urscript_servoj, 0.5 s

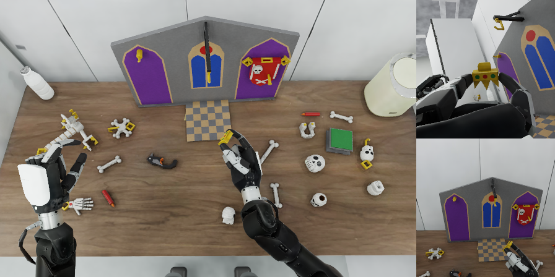R joints -13 -15 42 -18 56 -3 -50, 453 -50 165, 46 73 51, 89 -34 -31, 40, tips -10 125 179, -7 185 173, -12 129 110, -34 125 105, -51 127 109. L joints 8 27 10 -29 34 3 11, 400 307 229, 74 -60 -31, 46 10 88, 25, tips 52 133 169, 48 180 163, 41 131 105, 62 128 97, 78 128 96. Camera 149 0 849, 41 0 -91, -1 -100 0
servoj([-0.2277, -0.2628, 0.7394, -0.3201, 0.9771, -0.0445, -0.8741]) # right
rq_move(155) # right
set_thumb([-0.010, 0.125, 0.179]) # right
set_index([-0.007, 0.185, 0.173]) # right
set_middle([-0.012, 0.129, 0.110]) # right
set_ring([-0.034, 0.125, 0.105]) # right
set_little([-0.051, 0.127, 0.109]) # right
servoj([0.1481, 0.4797, 0.1713, -0.5052, 0.5889, 0.0550, 0.1881]) # left
rq_move(191) # left
set_thumb([0.052, 0.133, 0.169]) # left
set_index([0.048, 0.180, 0.163]) # left
set_middle([0.041, 0.131, 0.105]) # left
set_ring([0.062, 0.128, 0.097]) # left
set_little([0.078, 0.128, 0.096]) # left

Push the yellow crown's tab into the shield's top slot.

servoj([-0.2828, -0.3273, 0.7623, -0.2696, 0.6906, -0.0017, -0.8831]) # right
rq_move(255) # right
set_thumb([-0.010, 0.124, 0.180]) # right
servoj([0.1502, 0.4953, 0.1926, -0.4959, 0.5881, 0.0460, 0.1948]) # left
rq_move(170) # left
set_thumb([0.052, 0.134, 0.169]) # left
set_index([0.048, 0.179, 0.163]) # left
